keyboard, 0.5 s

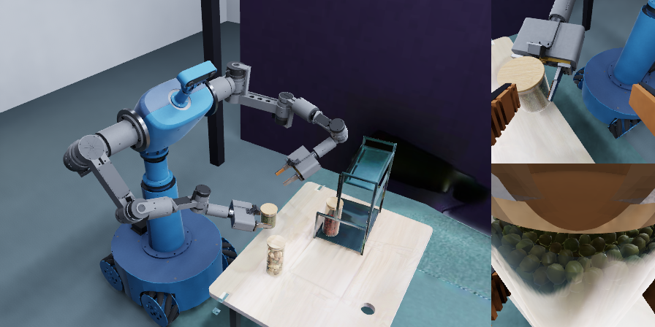R 87 1171 1304, 94 31 9, 10 -2 -99, 65. L 150 1036 1410, -81 50 -31, -35 1 94, 68. Base. Camera 1249, 0 56 83, 100 0 0

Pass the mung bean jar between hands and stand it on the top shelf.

R> d11 r63 w83 i1 q8 x11
